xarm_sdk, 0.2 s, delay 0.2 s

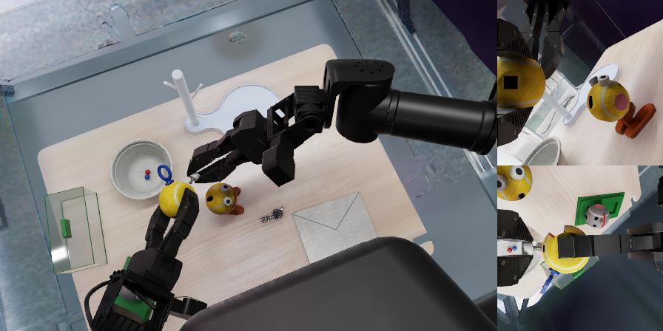R 343 36 186, 1 83 -56, 67 41 62, 17. L 306 84 194, 76 -54 -36, 18 72 -67, 56. Camera 146 8 904, 23 -10 -97, -38 -92 0
right.set_servo_cartesian([343.0, 36.3, 186.4, 132.2, -33.4, 153.0])
right.set_gripper_position(136)
left.set_servo_cartesian([305.6, 83.7, 193.9, -118.3, 40.0, -144.3])
left.set_gripper_position(441)

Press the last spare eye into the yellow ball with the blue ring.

right.set_servo_cartesian([339.1, 40.4, 188.2, 132.3, -33.4, 152.8])
right.set_gripper_position(0)
left.set_servo_cartesian([305.6, 83.8, 193.8, -118.3, 40.0, -144.3])
left.set_gripper_position(315)
